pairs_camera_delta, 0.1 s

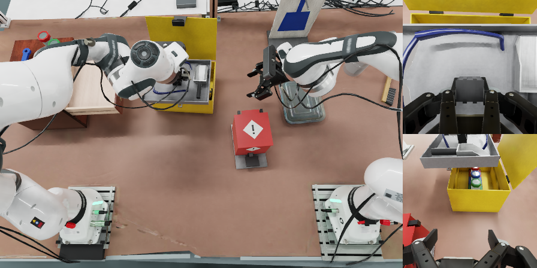R 188 -194 973, -66 18 73, 9 -95 31, 88. L -98 -215 936, 12 -7 99, 99 4 -11, 35. Camera 1038, -5 -32 -95

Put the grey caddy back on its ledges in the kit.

R: position x=+0 y=+0 z=+0 grip=-1 | L: position x=+14 y=-29 z=+28 rotation rx=+0.7 ry=+0.2 rz=+0.4 grip=-35
